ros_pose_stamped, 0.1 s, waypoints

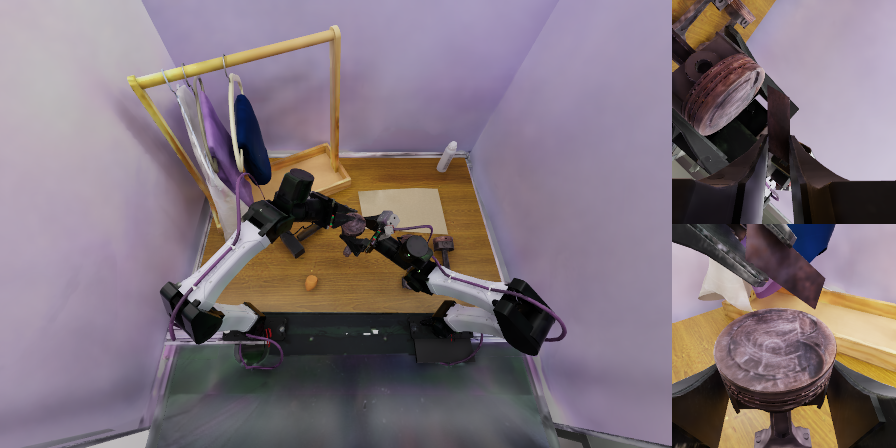R 249 -8 252, 57 81 16, 82 -58 -1, 71. L 248 -2 331, 38 -74 -56, 64 -22 73, 16. Camera -143 40 976, 49 0 -87, -1 -100 0
right_pose: {position: {x: 0.2488, y: -0.0084, z: 0.2515}, orientation: {x: -0.575, y: -0.295, z: -0.676, w: 0.354}}
right_gripper: {position: 0.0705}
left_pose: {position: {x: 0.2483, y: -0.0022, z: 0.3312}, orientation: {x: 0.783, y: 0.407, z: -0.004, w: 0.471}}
left_gripper: {position: 0.0163}

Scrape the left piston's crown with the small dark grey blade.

right_pose: {position: {x: 0.2498, y: -0.0087, z: 0.2513}, orientation: {x: -0.576, y: -0.294, z: -0.677, w: 0.352}}
right_gripper: {position: 0.0302}
left_pose: {position: {x: 0.2484, y: -0.0026, z: 0.3320}, orientation: {x: 0.781, y: 0.407, z: -0.003, w: 0.474}}
left_gripper: {position: 0.0000}
